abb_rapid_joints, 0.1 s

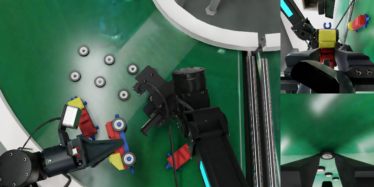R joints 25 140 111 -33 -18 -31, 503 28 16, 28 47 -84, -86 51 0, 27. L joints -5 112 31 82 54 -92, 369 77 133, 51 -86 0, -1 0 -100, 31. Camera 328 19 750, 24 6 -97, 24 -97 0
T_ROB_R: MoveAbsJ [24.8,139.7,110.9,-32.7,-17.8,-31.4], vmax, fine, tool0;
T_ROB_R: g_MoveTo 27.3;
T_ROB_L: MoveAbsJ [-5.3,111.6,30.6,81.7,54.4,-91.8], vmax, fine, tool0;
T_ROB_L: g_MoveTo 31.2;

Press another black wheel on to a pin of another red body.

T_ROB_R: MoveAbsJ [25.6,136.7,116.8,-40.3,-17.2,-29.7], vmax, fine, tool0;
T_ROB_R: g_MoveTo 13.5;
T_ROB_L: g_MoveTo 16.4;
